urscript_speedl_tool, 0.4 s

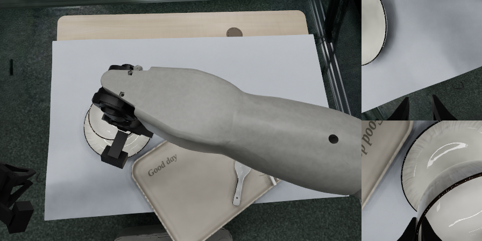R -59 552 117, 1 100 0, -94 1 35, 5. L -278 539 -3, 33 92 20, -41 33 -85, 22. Camera 671, 7 97 22, 100 -7 0

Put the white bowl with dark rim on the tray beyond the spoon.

speedl(in_tool([-0.017, -0.072, -0.004, -0.01, 0.00, -0.01]), a=5) # right
rq_move(255) # right
speedl(in_tool([0.000, 0.000, 0.000, 0.00, 0.00, 0.00]), a=5) # left
rq_move(191) # left
